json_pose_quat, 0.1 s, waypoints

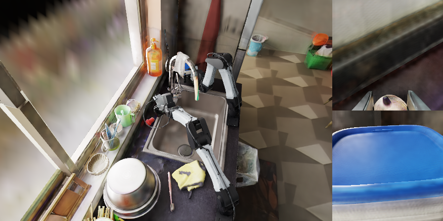R 357 -593 54, 55 -81 -19, -82 -57 3, 90. L 500 -197 27, 70 -43 -57, -52 -86 1, 30. Camera 184 642 982, 19 -65 -74, -96 -28 0
{"right": {"position": [0.357, -0.593, 0.054], "rotation": [0.306, 0.688, -0.350, 0.557], "gripper": 0.090}, "left": {"position": [0.500, -0.197, 0.027], "rotation": [0.128, 0.853, -0.235, 0.448], "gripper": 0.030}}

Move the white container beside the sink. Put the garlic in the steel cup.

{"right": {"position": [0.342, -0.564, 0.099], "rotation": [0.276, 0.694, -0.336, 0.574], "gripper": 0.049}, "left": {"position": [0.480, -0.180, 0.059], "rotation": [0.118, 0.858, -0.240, 0.438], "gripper": 0.000}}
